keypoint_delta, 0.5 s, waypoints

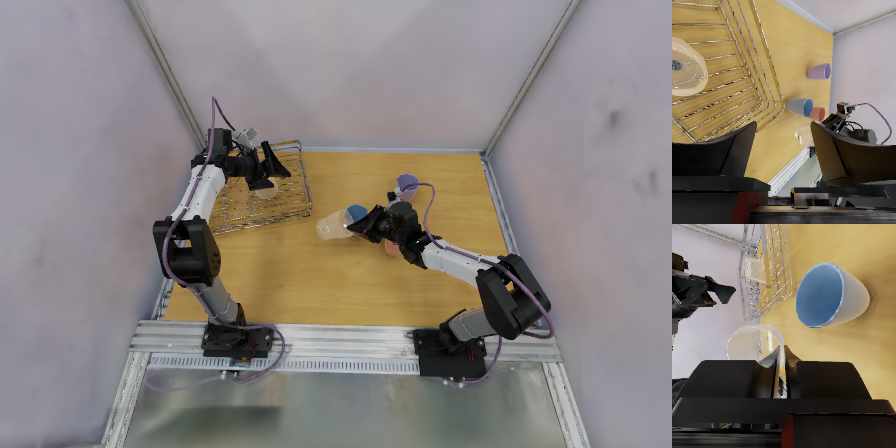R 50 801 473, -67 42 61, 52 85 -1, 6. L -178 729 604, 66 57 49, 70 -71 -11, 86. Camera 945, 0 86 52, 100 0 0

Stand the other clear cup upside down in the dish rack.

R514486497497419516475415518 L530510453513417490573469481
